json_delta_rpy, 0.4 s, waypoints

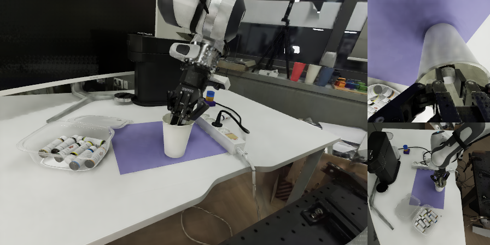R 443 27 91, -15 38 -91, -94 -35 1, 21. Camera 44 253 321, 77 -48 -43, -48 -87 11

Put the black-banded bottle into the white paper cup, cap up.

{"arm": {"position": {"x": -1.4, "y": 0.4, "z": 2.3}, "rotation": {"roll": 0.1, "pitch": -0.1, "yaw": 0.0}, "grip": 0.41}}
